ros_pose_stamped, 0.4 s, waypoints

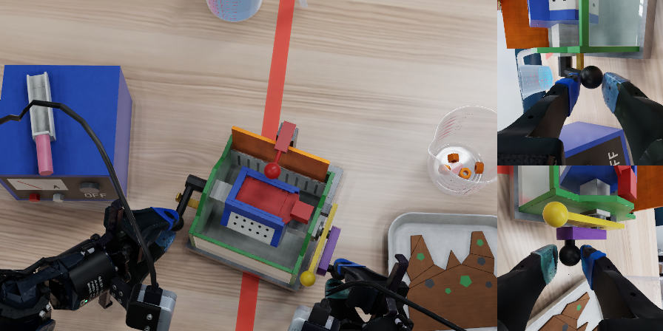R 238 -93 66, 70 43 -57, 69 -18 70, 19. L 271 95 62, 65 -60 -46, -48 14 -86, 20. Camera 57 -20 913, 33 4 -94, 13 -99 0
right_pose: {position: {x: 0.2382, y: -0.0931, z: 0.0659}, orientation: {x: 0.624, y: 0.630, z: 0.448, w: 0.111}}
right_gripper: {position: 0.0187}
left_pose: {position: {x: 0.2707, y: 0.0953, z: 0.0622}, orientation: {x: -0.429, y: 0.739, z: -0.496, w: 0.154}}
left_gripper: {position: 0.0197}

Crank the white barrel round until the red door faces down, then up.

right_pose: {position: {x: 0.2390, y: -0.0921, z: 0.0607}, orientation: {x: 0.625, y: 0.628, z: 0.450, w: 0.112}}
right_gripper: {position: 0.0159}
left_pose: {position: {x: 0.2699, y: 0.0885, z: 0.0629}, orientation: {x: -0.425, y: 0.738, z: -0.503, w: 0.146}}
left_gripper: {position: 0.0158}
